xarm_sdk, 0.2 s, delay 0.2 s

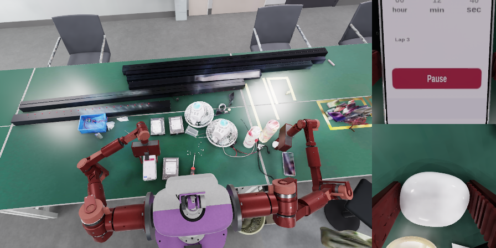R 414 -642 15, 3 9 -100, -93 38 1, 53. L 363 233 71, -34 1 -94, 1 100 1, 92. Camera -98 21 1300, 50 -3 -87, -9 -100 -1
right.set_servo_cartesian([414.1, -641.7, 14.7, 179.5, 5.2, -112.2])
right.set_gripper_position(490)
left.set_servo_cartesian([363.5, 233.0, 71.0, 179.5, -19.8, 179.8])
left.set_gripper_position(846)

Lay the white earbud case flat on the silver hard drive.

right.set_servo_cartesian([411.7, -643.7, 39.3, 179.4, 5.1, -112.1])
right.set_gripper_position(431)
left.set_servo_cartesian([373.9, 230.1, 94.6, 179.9, -19.8, 179.8])
left.set_gripper_position(850)
